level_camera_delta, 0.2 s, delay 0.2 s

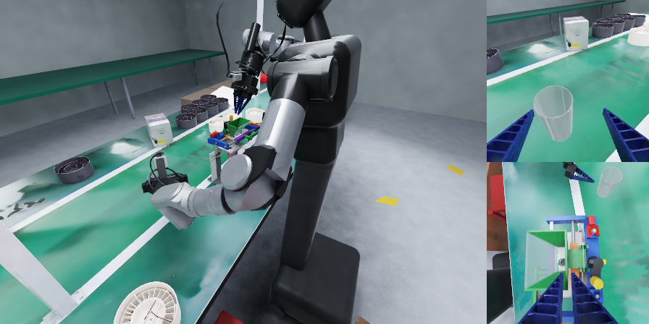R -25 331 857, -32 85 -42, -79 1 61, 13. L -309 519 666, -41 24 88, 91 4 42, 90. Camera 644, 0 56 83, 100 0 0

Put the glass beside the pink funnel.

R500500500500500500499 L486524494500490497499
